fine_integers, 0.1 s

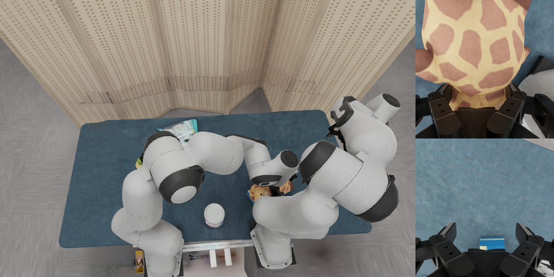R 314 -574 234, 0 17 -99, -95 -31 -5, 85. L 176 -254 120, 0 5 -100, -91 -42 -2, 71. Camera -153 38 1222, 49 -3 -87, -9 -100 -2
31367,-57420,23422,-24355,17495,1516,8496,17631,-25377,11999,-26142,16748,447,7097

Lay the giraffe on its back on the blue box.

31376,-57414,23431,-24360,17490,1518,8500,17641,-25374,12227,-26534,16850,76,8500
